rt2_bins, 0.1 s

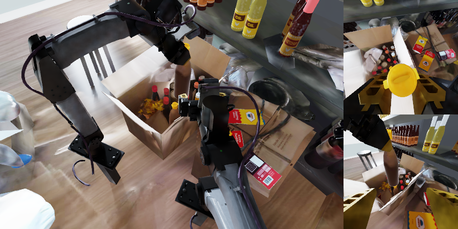R 230 -92 584, 85 46 -26, 47 -88 0, 93. L 335 15 629, 50 -40 -77, -61 -79 1, 29. Camera -202 -189 1094, 53 24 -82, 42 -91 0

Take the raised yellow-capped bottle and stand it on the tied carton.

0 130 136 125 128 126 133 0 127 127 135 127 127 130 255
